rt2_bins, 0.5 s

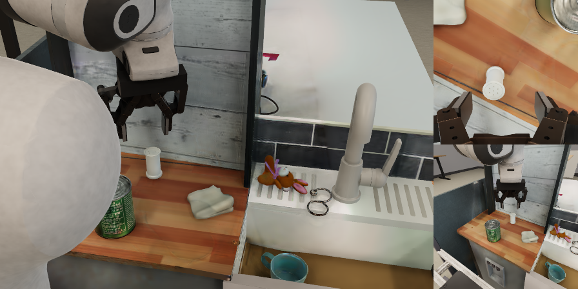R 439 24 250, 16 12 -98, -51 86 2, 60. Camera -181 -221 639, 83 16 -54, 20 -98 0

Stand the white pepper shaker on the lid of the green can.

0 128 128 128 128 128 128 76
